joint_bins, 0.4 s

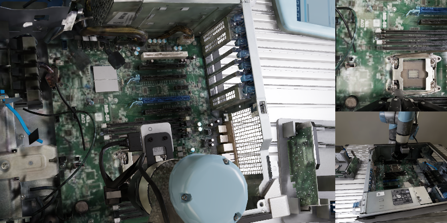R joints 66 -104 149 -136 -91 -208, 306 3 50, 0 -2 -100, 7 -100 2, 0. Camera 320 195 745, 15 -34 -93, -6 -94 34

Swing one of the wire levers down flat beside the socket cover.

130 131 129 125 128 130 0
